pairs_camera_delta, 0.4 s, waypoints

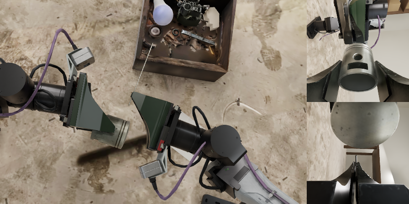R -35 -5 600, -93 -36 -8, 16 -20 -97, 1. L -87 48 573, 98 17 11, 13 -15 -98, 57. Camera 866, 17 -22 -96

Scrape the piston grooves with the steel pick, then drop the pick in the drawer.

R: position x=-1 y=+3 z=-6 rotation rx=+11.6 ry=+4.6 rz=+0.4 grip=-1 | L: position x=-2 y=-3 z=+10 rotation rx=-12.4 ry=-6.3 rz=-1.3 grip=-41
